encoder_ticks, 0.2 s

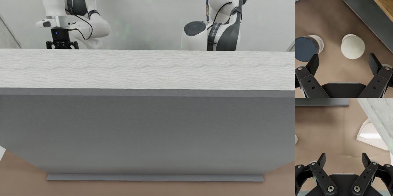R joints 9 -59 -16 -158 -16 128 6, 374 -447 273, 47 0 -88, 0 -100 0, 87. L joints -22 9 -9 -96 13 109 -75, 587 169 238, 14 14 -98, 70 -72 0, 88. Camera 1055 -30 879, -60 0 -80, -1 100 1
2155,1371,1866,247,1866,3502,2118,87,1799,2147,1942,957,2200,3284,1191,88

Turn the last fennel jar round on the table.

2155,1371,1866,247,1866,3502,2118,88,1784,2241,1942,1001,2116,3291,951,88
